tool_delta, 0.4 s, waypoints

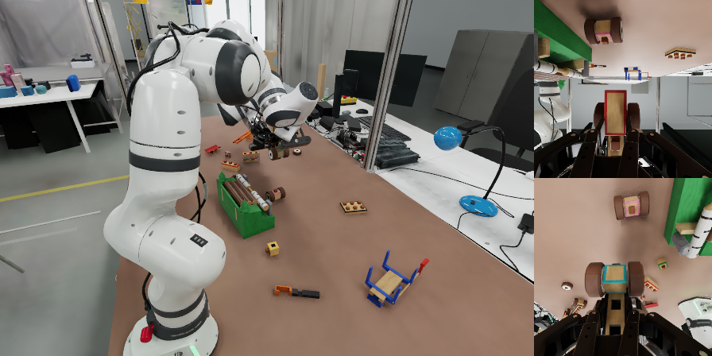R 40 476 1033, -25 77 59, -92 0 -40, 32. L 30 510 1055, 39 15 -91, 92 2 40, 31. Camera 716, 0 53 85, 100 0 0

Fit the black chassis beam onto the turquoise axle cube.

R499511492501510500468 L493489508501488502469
